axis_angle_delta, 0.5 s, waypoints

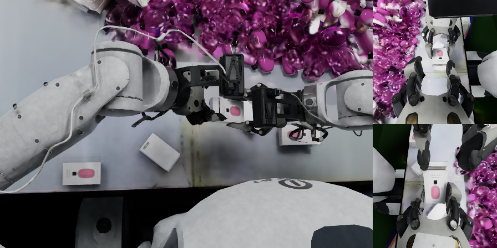R 265 -52 130, 0 82 -57, 100 0 0, 51. L 281 -15 174, 0 -82 -57, -100 0 0, 56. Camera 153 197 857, 11 -21 -97, -2 -98 21

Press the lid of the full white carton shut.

right position: 0.0 0.0 0.0; gripper: 4.7
left position: -0.1 1.4 -0.2; rotation: 0.95 0.25 0.18 0.2; gripper: 5.6
